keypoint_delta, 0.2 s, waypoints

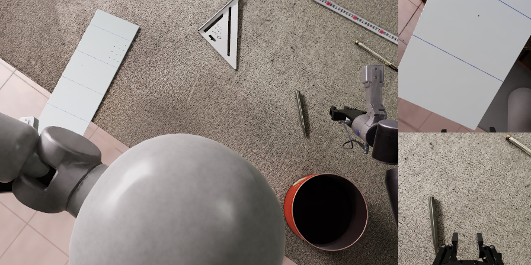R 403 909 205, 1 88 48, 100 0 -2, 30. L -439 997 12, 0 100 -1, 100 0 8, 68. Camera 1023, 0 99 15, 100 0 0

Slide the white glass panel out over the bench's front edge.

R500500500496500500505500500 L497513504505499501496500502
